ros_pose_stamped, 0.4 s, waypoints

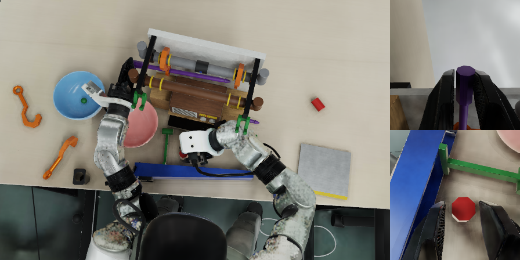R 252 45 31, -23 68 -69, 95 31 -1, 32. L 420 193 163, 100 -5 1, -1 0 100, 17. Camera 77 -5 940, 26 3 -97, 13 -99 0
right_pose: {position: {x: 0.2518, y: 0.0446, z: 0.0312}, orientation: {x: -0.540, y: -0.745, z: -0.226, w: 0.319}}
right_gripper: {position: 0.0317}
left_pose: {position: {x: 0.4196, y: 0.1929, z: 0.1633}, orientation: {x: 0.511, y: 0.486, z: 0.488, w: 0.515}}
left_gripper: {position: 0.0166}

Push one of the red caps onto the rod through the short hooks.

right_pose: {position: {x: 0.2508, y: 0.0445, z: 0.0278}, orientation: {x: -0.543, y: -0.746, z: -0.221, w: 0.317}}
right_gripper: {position: 0.0076}
left_pose: {position: {x: 0.4201, y: 0.1920, z: 0.1632}, orientation: {x: 0.511, y: 0.485, z: 0.488, w: 0.516}}
left_gripper: {position: 0.0012}
